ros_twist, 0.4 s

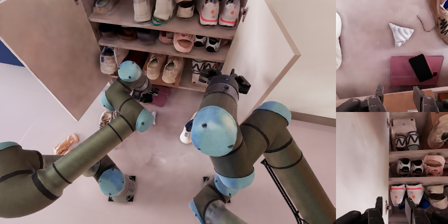R 245 -169 685, 87 -32 -37, 35 94 0, 35. L 431 107 353, 42 -13 -90, 35 94 2, 45. Camera -139 7 1063, 53 0 -85, 1 -100 0

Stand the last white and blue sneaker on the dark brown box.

right_twist: {linear: {x: 0.000, y: 0.000, z: 0.000}, angular: {x: 0.00, y: 0.00, z: 0.00}}
right_gripper: {position: 0.034}
left_twist: {linear: {x: -0.089, y: -0.198, z: -0.104}, angular: {x: -0.03, y: -0.06, z: -0.03}}
left_gripper: {position: 0.045}
